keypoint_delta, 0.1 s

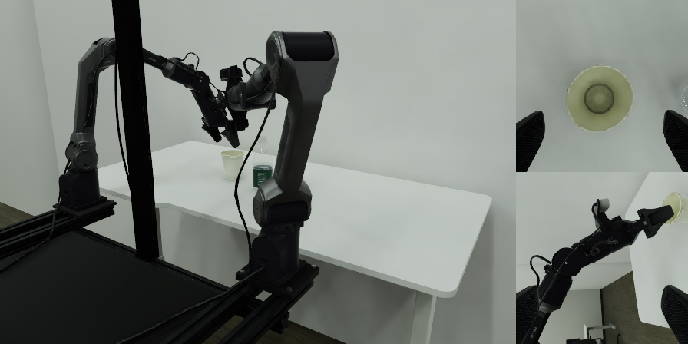R -72 176 1106, -31 19 93, 12 98 -17, 99. L -99 343 1341, 38 89 24, 60 -3 -80, 99. Camera 476, 0 32 95, 100 0 0

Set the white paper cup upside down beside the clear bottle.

R500500500499496501500505499 L505501508489509486495502501
